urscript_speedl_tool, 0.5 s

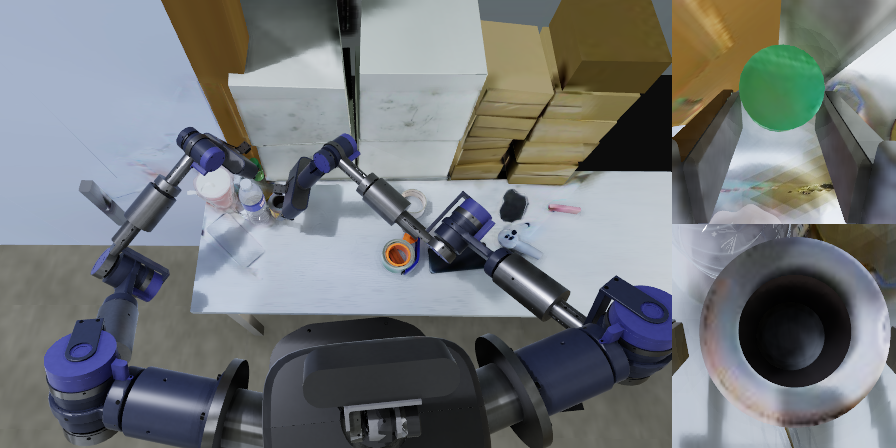R -179 1155 559, -44 89 7, 14 -1 99, 90. L -279 1109 664, 26 92 31, 77 0 -64, 32. Camera 1206, -2 92 39, 100 2 0

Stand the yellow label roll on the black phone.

speedl(in_tool([-0.003, 0.000, 0.022, 0.00, 0.00, 0.01]), a=5) # right
rq_move(137) # right
speedl(in_tool([0.000, 0.000, 0.000, 0.00, 0.00, 0.00]), a=5) # left
rq_move(202) # left
